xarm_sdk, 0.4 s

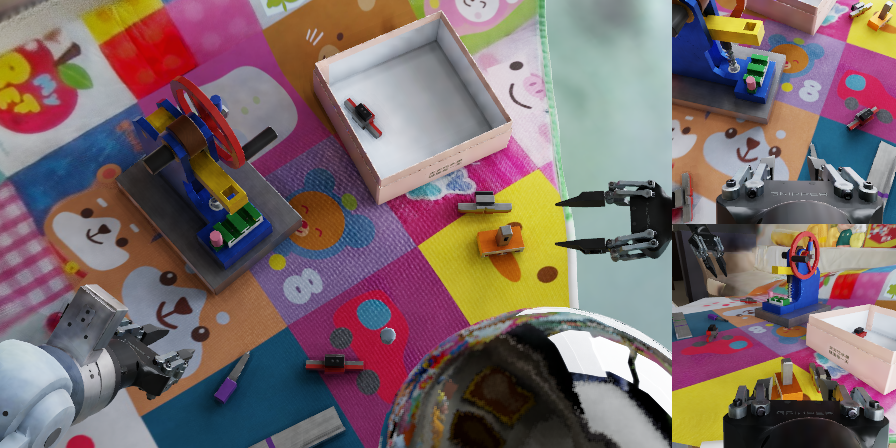R 323 -340 65, 45 83 -33, 88 -47 0, 51. L 352 145 127, 25 -43 -87, -86 -51 0, 36. Camera 33 93 1113, 35 -15 -92, -40 -92 0
right.set_servo_cartesian([323.4, -340.4, 65.1, 179.4, -70.9, 62.4])
right.set_gripper_position(418)
left.set_servo_cartesian([351.6, 145.4, 127.3, 179.8, -29.6, -59.1])
left.set_gripper_position(298)

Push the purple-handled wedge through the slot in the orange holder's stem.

right.set_servo_cartesian([328.8, -348.0, 47.7, 179.3, -70.6, 70.2])
right.set_gripper_position(412)
left.set_servo_cartesian([312.5, 146.2, 93.5, 179.5, -26.2, -57.0])
left.set_gripper_position(301)
